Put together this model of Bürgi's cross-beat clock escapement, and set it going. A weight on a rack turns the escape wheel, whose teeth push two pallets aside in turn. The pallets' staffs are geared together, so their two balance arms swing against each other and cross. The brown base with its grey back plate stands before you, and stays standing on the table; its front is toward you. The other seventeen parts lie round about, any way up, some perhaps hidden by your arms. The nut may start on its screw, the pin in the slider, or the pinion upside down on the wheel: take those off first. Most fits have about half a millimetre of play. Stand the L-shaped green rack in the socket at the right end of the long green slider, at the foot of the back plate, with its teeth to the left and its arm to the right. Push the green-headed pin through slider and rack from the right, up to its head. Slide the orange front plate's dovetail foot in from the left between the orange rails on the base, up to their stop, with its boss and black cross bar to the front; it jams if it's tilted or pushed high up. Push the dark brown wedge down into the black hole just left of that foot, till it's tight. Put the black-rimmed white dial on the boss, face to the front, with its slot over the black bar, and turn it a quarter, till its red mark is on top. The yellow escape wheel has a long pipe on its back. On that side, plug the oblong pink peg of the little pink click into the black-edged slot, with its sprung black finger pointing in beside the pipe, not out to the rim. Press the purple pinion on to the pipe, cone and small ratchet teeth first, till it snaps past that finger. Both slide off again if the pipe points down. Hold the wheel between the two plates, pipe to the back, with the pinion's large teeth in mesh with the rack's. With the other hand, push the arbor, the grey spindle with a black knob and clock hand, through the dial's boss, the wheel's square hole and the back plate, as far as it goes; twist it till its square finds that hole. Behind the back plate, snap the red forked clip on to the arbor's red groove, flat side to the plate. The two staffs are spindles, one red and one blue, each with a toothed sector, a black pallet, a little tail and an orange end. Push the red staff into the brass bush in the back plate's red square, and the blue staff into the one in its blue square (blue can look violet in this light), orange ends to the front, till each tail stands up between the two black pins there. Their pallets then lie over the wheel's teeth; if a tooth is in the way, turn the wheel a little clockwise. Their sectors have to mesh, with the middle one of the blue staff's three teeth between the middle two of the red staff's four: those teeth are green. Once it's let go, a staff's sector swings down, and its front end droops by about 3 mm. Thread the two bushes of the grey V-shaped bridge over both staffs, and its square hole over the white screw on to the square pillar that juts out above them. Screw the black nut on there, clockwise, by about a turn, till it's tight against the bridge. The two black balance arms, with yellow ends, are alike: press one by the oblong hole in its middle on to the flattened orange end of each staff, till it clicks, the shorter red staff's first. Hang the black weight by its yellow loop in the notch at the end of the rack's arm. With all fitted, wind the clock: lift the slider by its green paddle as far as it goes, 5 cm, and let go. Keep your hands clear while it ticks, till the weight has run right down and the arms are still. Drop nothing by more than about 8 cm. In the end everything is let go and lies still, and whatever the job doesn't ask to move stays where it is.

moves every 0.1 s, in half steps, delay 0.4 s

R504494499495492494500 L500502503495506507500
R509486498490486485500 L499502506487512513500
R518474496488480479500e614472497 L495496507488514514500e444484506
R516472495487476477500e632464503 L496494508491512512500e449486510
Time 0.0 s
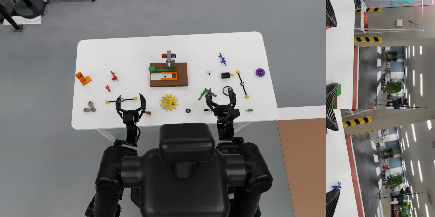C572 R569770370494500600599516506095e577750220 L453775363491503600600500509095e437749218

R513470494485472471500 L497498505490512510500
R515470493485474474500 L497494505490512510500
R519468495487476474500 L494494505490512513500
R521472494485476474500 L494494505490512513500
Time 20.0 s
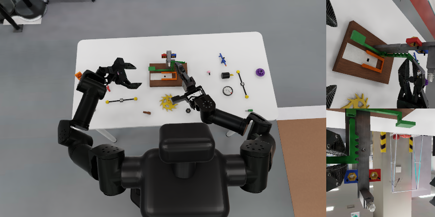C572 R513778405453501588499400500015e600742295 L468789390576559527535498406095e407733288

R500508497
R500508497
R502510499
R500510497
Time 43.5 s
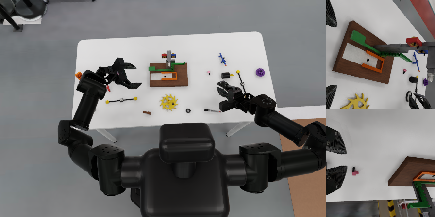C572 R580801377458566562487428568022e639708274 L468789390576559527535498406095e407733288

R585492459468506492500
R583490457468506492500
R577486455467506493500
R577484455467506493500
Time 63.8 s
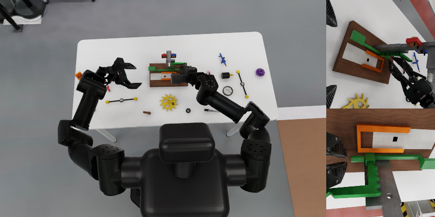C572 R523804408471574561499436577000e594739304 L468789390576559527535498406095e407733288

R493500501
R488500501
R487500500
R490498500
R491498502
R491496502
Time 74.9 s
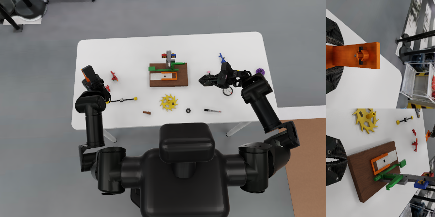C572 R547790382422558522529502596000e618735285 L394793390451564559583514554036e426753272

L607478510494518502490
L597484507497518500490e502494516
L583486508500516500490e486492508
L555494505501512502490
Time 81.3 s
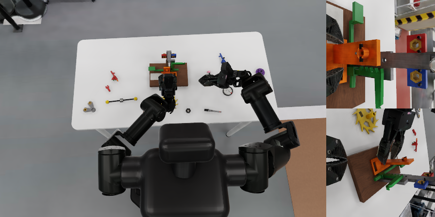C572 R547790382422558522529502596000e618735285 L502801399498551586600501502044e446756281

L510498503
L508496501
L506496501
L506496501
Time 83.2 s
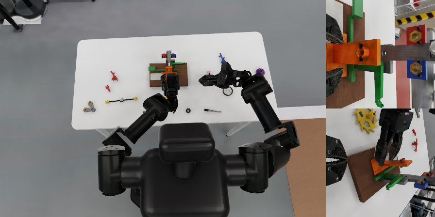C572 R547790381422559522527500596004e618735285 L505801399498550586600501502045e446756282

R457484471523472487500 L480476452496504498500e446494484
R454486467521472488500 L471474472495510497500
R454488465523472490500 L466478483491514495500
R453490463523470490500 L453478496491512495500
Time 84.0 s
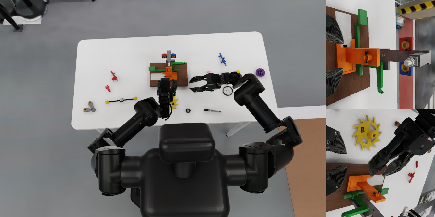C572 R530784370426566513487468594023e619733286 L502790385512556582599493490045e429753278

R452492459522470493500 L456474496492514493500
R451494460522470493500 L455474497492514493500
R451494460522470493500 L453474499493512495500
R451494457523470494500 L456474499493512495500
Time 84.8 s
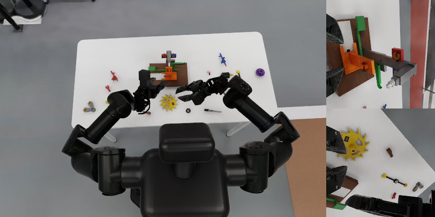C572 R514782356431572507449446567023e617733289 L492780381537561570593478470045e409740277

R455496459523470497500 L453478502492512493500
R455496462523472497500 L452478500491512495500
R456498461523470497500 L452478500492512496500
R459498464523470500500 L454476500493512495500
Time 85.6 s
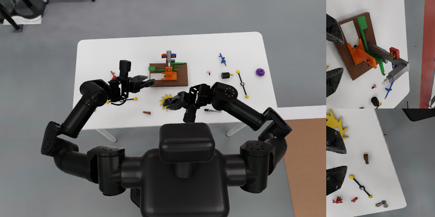C572 R496782340434575503426434515023e611735294 L480769376561562549578461451045e395724279

R465502472523470500500 L450476498491514495500
R469508474523472497500 L466488502494506499500
R469508476523472497500 L479498509
R470508478522470498500 L491506502
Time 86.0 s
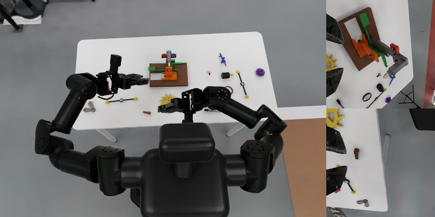C572 R489783333435576502424436487023e607736298 L473763374571560537569453445045e393719281

R472508484523470497500 L491506502
R474512487523472494500 L491506502
R474512487522470495500 L491504502
R478514492522470495500 L494502502
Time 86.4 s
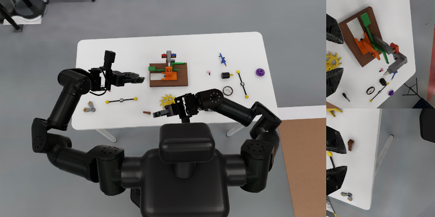C572 R484785328436577502429442461023e602736302 L470761374573560533566451443045e392716282

R482516496523472494500
R482516499523472494500
R482516504522472493500
R486518511524472491500
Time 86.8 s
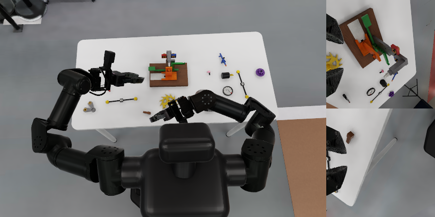C572 R480788327439579502437453438023e597734307 L469761374572561533567451444045e392716282

R487518513524472491500
R489516519523472490500
R491516525523472487500
R494514535524474486500
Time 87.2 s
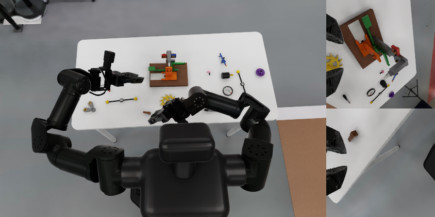C572 R478792328443582504450469419023e591732312 L469761375572561533567451444045e392716282

R496512537524476486500
R496510537521478488500
R496508534520482490500
R500504520512490493500
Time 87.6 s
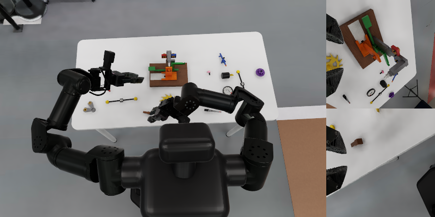C572 R477796333450586507465488407023e585727317 L469761375572561533567451444045e392716282

hold
hold
hold
hold
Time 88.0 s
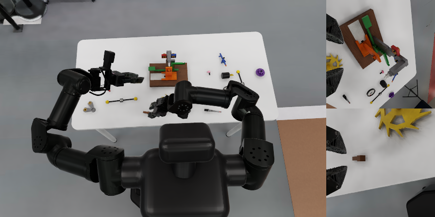C572 R476798340455588513476502403023e580723321 L469761375572561533567451444045e392716282

R487522503499500498500
R479538506498500497500
R480536503496500498500
R484530502
R487528503
R489524499
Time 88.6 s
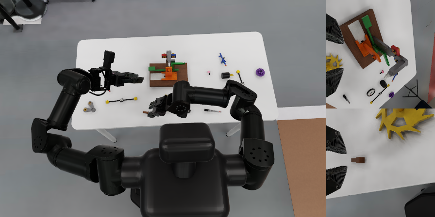C572 R475802341456589513476502403023e578723322 L469761375572561533567451444045e392716282

R490518497
R492514499
R492512499
R492512499
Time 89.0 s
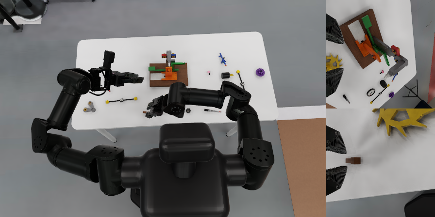C572 R472807342456589512476501403023e574724322 L469761375572561533567451444045e392716282

R492512499
R493514498
R496508498
R498504497
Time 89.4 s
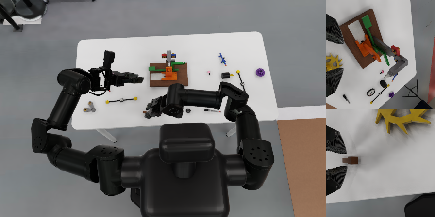C572 R471810342456589512476501403023e572725321 L469761375572561533567451444045e392716282

hold
hold
R499500498499500498477
R499500498499500498477
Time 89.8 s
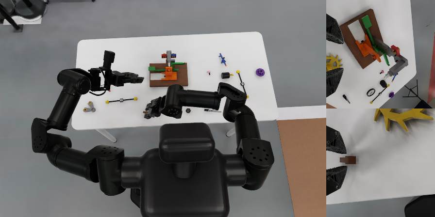C572 R470811342456589512476501403023e571725321 L469761375572561533567451444045e392716282

R501500502500500500485
R502502503500500500492
R501502502500500500492
R503500500499500498492
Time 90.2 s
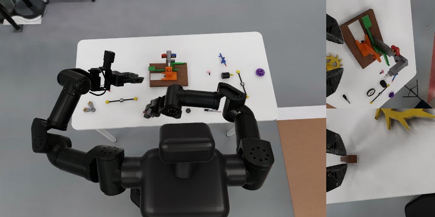C572 R469811342456589511477501403010e570725321 L469761375572561533567451444045e392716282

hold
hold
hold
hold
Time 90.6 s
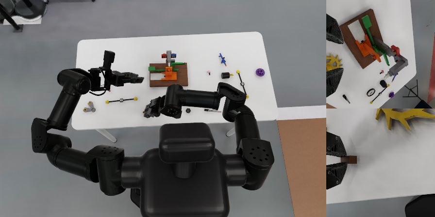C572 R470811342456589511477500403010e570725321 L469761375572561533567451444045e392716282

R500480500 L500500500500500500483
R500462500 L500500500500500500483
R497440502500504503491 L500500500500500500487
R501434504496508501491 L500500500500500500495
R504446505490512500491
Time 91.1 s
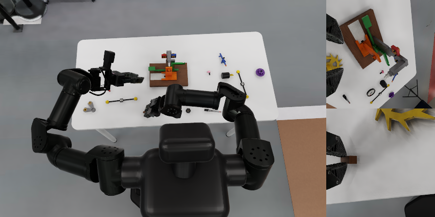C572 R471811342458590510476500403010e570724321 L469761375572561533567451444041e392716282

R506458508488514501491
R512462506483520501491
R519460508477526500491
R521458511474528500491e511472514
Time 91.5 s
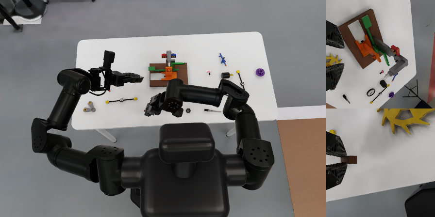C572 R472800342459591509471496404010e571722323 L469761375572561533567451444028e392716282

R521460511474528500491e516464518
R527462522480528498491
R525464519479530499491
R522464515477530500491
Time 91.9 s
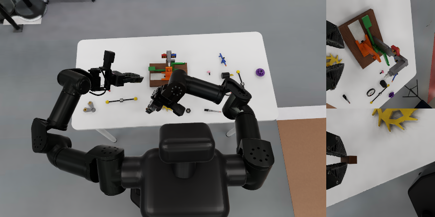C572 R475792341460592499456480412010e572721323 L469761375572561533567451444028e392716282

R524464517477530500491e523474510
R524466517477530500491e525474509
R528470519479528496491
R525474516478528497491
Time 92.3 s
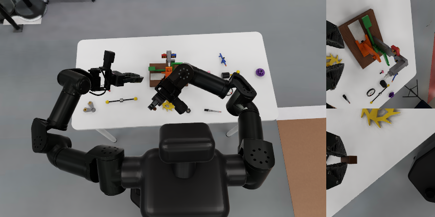C572 R481785343461592492439468428010e576716325 L469761375572561533567451444028e392716282

R524474514479530499491
R525474516479530499491
R524474511477528500491
R523476513477530500491
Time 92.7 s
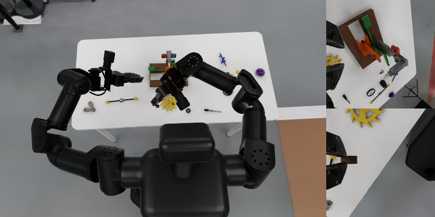C572 R485778345459590484426457448010e581713326 L469761375572561533567451444028e392716282

R524478514479530499491
R524478511479530499491
R523480510478530497491
R523480510478528497491 L516482482507506505500
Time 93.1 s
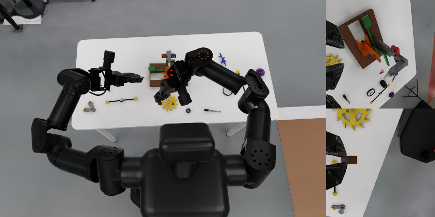C572 R490773347455587478417451474010e587712325 L469761375572561533567451444028e392716282

R520480510479528499491 L532462467514510512500
R521482511479530499491 L551448452522514518500
R523482510479530499491 L559446443526518523500
R521480511479530499491 L564450442526520523500
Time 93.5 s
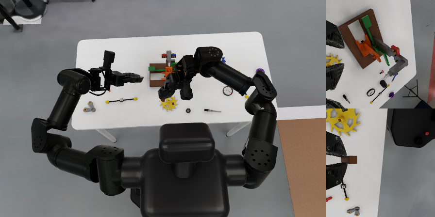C572 R495769349452583473413450501010e593711323 L470760374571561534567453443028e391715282

R520480510479530499491 L563452451526518523500
R520482510479530499491 L565460454526518523500
R521484511478528497491 L565466454527520522500
R521484511478528497491 L565476456527520522500
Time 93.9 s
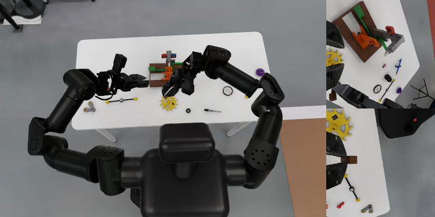C572 R499765351446579471416453528010e600711321 L481750364565566537566474430028e391713282

R519484511479530499491 L565484459526520523500
R519486511479530499491 L558492467520518520500
R520486510479528496491 L547496476518514516500e523482545
R520486512479528496491 L526500485510508510500e505476522
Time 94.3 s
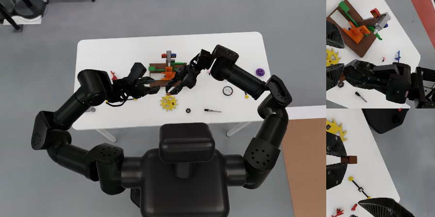C572 R502762353442576471423460550010e605711318 L492744357559569542561497421028e393713288

R518484514478530497491e517504486 L510502490
R517486512480526498491e516504488
R512490506483520498491
R507494505492512499491 Le492486496
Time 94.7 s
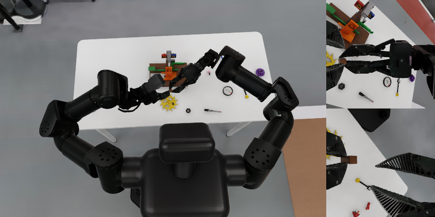C572 R507760356437572472437474573010e610710315 L503742351555570547551517415028e399712297

R501494502 Le492486496
R499496498
hold
hold
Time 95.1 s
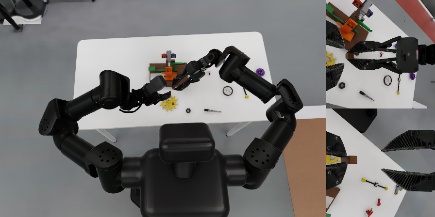C572 R509758358434570473449484584010e612710313 L503742351555570547551517415028e399710298

hold
L510516510502500499500
L518528516505500496500
L521532507
L515526503
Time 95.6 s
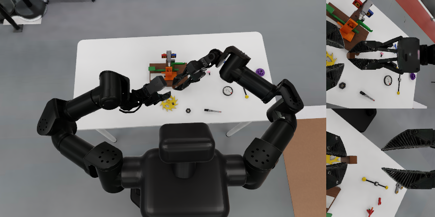C572 R509758358434570473449484584010e613709313 L503742350554570546550517415028e398710298

L513518507
L512516509
L511514507
L509514505e500496503
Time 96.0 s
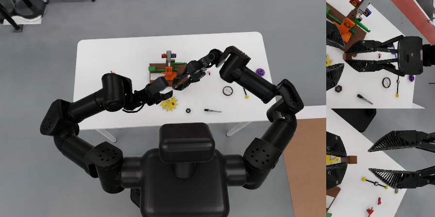C572 R509758358434570473449484584010e613709313 L506747354555568548551519416028e400713298

L505510503e498494501
L502508506
L505510509
L507510505
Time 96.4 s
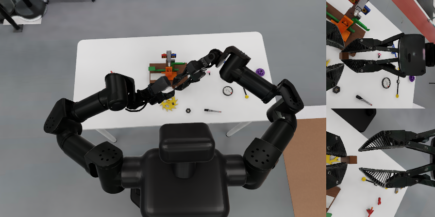C572 R509758358434570473449484584010e613709313 L508749355556568548551518416028e401715299

L504508502
L503504500
hold
hold
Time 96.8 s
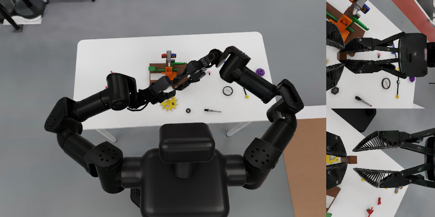C572 R509758358434570473449484584010e613709313 L509751356556568548551518416028e402715299

hold
L500502500500500500472
L500502500500500500472
L500502500500500500481
L500500497500500500488
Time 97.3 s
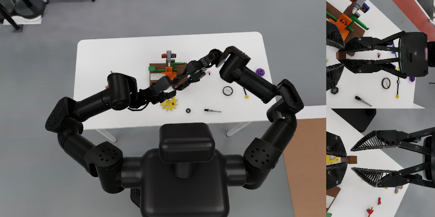C572 R509758358434570473449484584010e613709313 L509751356556568548551518416028e402715300

L500500497500500500488
L500500500500500500488
hold
hold
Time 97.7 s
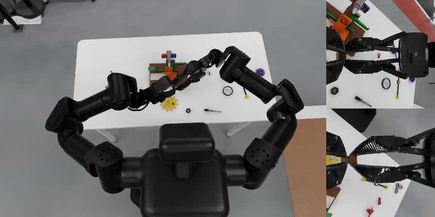C572 R509758358434570473449484584010e613709313 L509751357555568548551518416013e402715300

hold
hold
R500500500500500500514
R500500500500500500511
R500500500500500500508
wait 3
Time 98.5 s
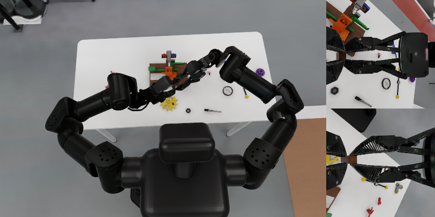C572 R509758358434570473449484584018e613709313 L509751356555568548551518416013e402715300

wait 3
R512486506
R523474510
R532466518
R535466518
R534468517
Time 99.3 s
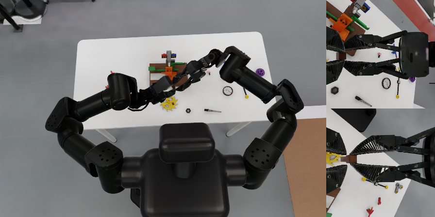C572 R510757357434570473449484584019e613709313 L509751356555568548551518416013e402715300

R530470515
R517482509
R508494507
hold
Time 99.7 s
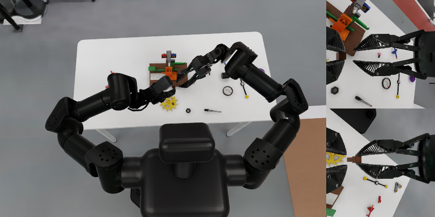C572 R516750360434570473449484584019e615706312 L509751356555568548551518416013e402715300

hold
hold
hold
R511516514504504502500 L490514520500502500490
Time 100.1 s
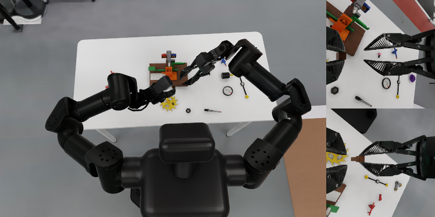C572 R518748361434570473449484584019e617705312 L509751356555568548551518416013e402715299

R522532528508508504500 L481526540497504500490
R527536527506508501500 L473542549494504502490
R520528520503506500500 L474546551494508502490
R514520517504506502500 L474546548494508502490
R515522516504506502500 L476548550496510501490
R516522518504506502500 L477550549494514499490
R516524518504506502500 L474554548493512501490
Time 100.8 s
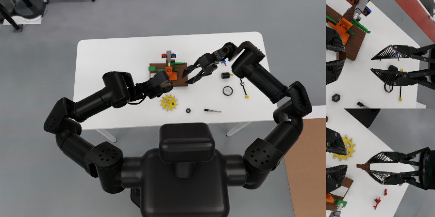C572 R522753366431570480453478586019e618707310 L506757366558569544546517413013e401715298

R516524518504506502500 L476554550493514501490
R516522518503506500500 L482554548494516499490
R516522518503506500500 L478554550494516499490
R516522518504506502500 L480556546492518499490
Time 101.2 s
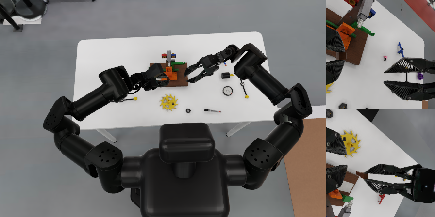C572 R525757370429569485457475587019e619708308 L501767376562570536537514408013e401714299

R516524518504506502500 L478558550492518499490
R516524518504506502500 L477558549494516499490
R518524519504506502500 L479558547494516499490
R519526521504506502500 L480560546492518499490
